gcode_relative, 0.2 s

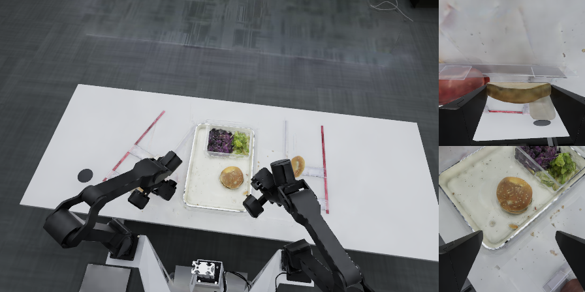R 210 -157 139, 38 40 -83, 74 -67 2, 85. L 215 237 61, 21 33 -92, -90 43 -5, 72. Camera -91 -36 999, 46 3 -89, 9 -100 2

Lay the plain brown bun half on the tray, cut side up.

T1 G91 G1 X0.0 Y0.0 Z0.0 A0.0 B0.0 C0.0 S85.8
T2 G91 G1 X-2.6 Y-8.4 Z45.0 A-4.9 B-0.2 C2.2 S70.4
